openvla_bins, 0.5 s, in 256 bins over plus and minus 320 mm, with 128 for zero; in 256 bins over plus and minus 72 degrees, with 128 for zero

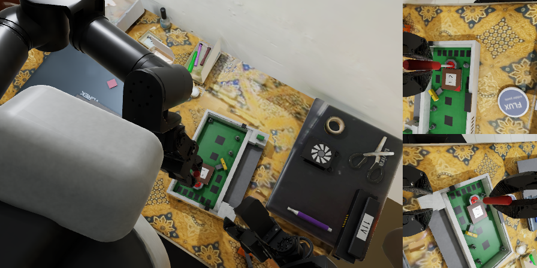R 76 200 886, -39 -13 91, 73 -65 22, 23. L -14 104 889, 25 41 88, 38 -88 30, 16. Camera 977, 0 -32 -95

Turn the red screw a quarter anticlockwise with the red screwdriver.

128 128 128 128 128 128 66 128 127 124 128 128 129 0
